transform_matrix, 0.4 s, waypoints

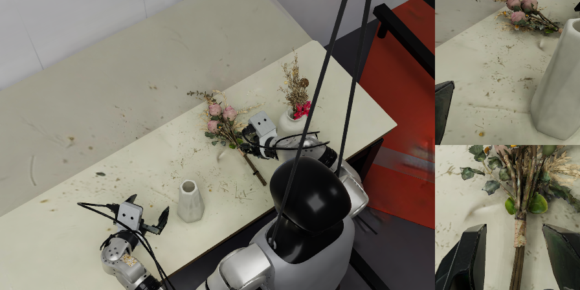R 319 -122 85, 72 17 -67, 9 -98 -15, 36. L 291 190 138, 52 -83 -21, -84 -54 4, 82. Camera -256 376 1341, 42 -29 -86, -57 -82 0
right matrix: 0.689 0.086 0.720 0.319 -0.051 -0.985 0.167 -0.122 0.723 -0.152 -0.674 0.085; gripper: 0.036
left matrix: 0.152 -0.843 0.516 0.291 -0.158 -0.537 -0.829 0.190 0.976 0.045 -0.215 0.138; gripper: 0.082

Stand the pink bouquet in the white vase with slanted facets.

right matrix: 0.866 -0.020 0.500 0.343 -0.040 -0.999 0.029 -0.115 0.499 -0.045 -0.865 0.069; gripper: 0.035
